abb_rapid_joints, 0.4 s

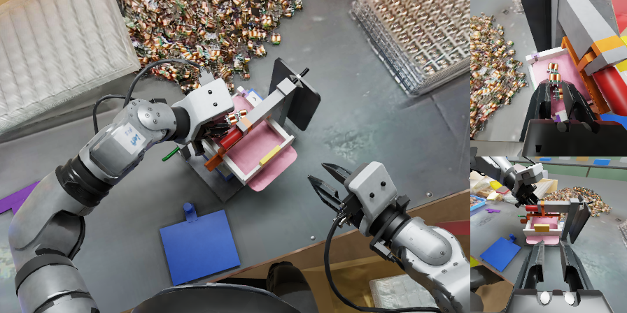R joints 12 -60 -15 -47 60 35 14, 241 -120 178, 66 63 -40, 69 -72 0, 22. L joints -63 47 -43 -2 -38 53 -31, 347 23 119, 33 -64 -69, -91 -40 -7, 19. Camera 107 3 718, 28 0 -96, 2 -100 0
T_ROB_R: MoveAbsJ [12.0,-59.5,-15.0,-47.5,60.3,34.5,14.1], vmax, fine, tool0;
T_ROB_R: g_MoveTo 22.2;
T_ROB_L: MoveAbsJ [-62.9,46.6,-43.2,-2.2,-38.0,52.9,-31.4], vmax, fine, tool0;
T_ROB_L: g_MoveTo 18.9;

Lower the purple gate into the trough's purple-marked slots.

T_ROB_R: g_MoveTo 22.0;
T_ROB_L: MoveAbsJ [-64.8,51.5,-39.9,-7.6,-42.0,58.0,-32.7], vmax, fine, tool0;
T_ROB_L: g_MoveTo 33.1;
